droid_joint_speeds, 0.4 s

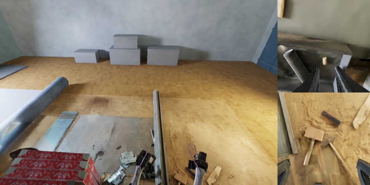R joints -12 75 92 -80 -5 -10, 277 -270 431, 46 0 -89, 0 -100 0, 90. L joints -16 121 55 -25 0 -34, 297 147 50, -1 1 -100, 31 -95 -1, 20. Camera -512 7 1625, 81 26 -53, 30 -95 0

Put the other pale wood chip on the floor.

[0.00, 0.00, 0.00, 0.00, 0.00, 0.00, 0.00, 0.00, 0.00, -0.01, 0.00, 0.00, 0.00, 0.78]
